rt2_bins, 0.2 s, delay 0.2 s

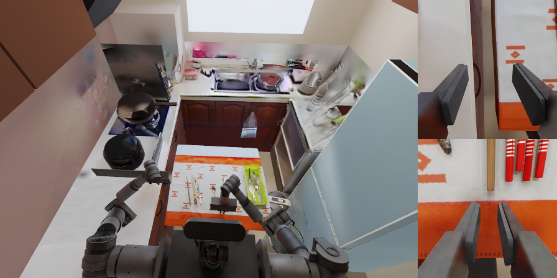R 357 -56 38, 0 0 -100, -3 -100 0, 14. L 473 333 153, 18 1 -98, 0 -100 -1, 36. Camera -110 5 1261, 66 3 -75, 5 -100 0

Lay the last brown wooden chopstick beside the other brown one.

0 128 128 124 128 128 128 215 128 128 128 128 128 128 139
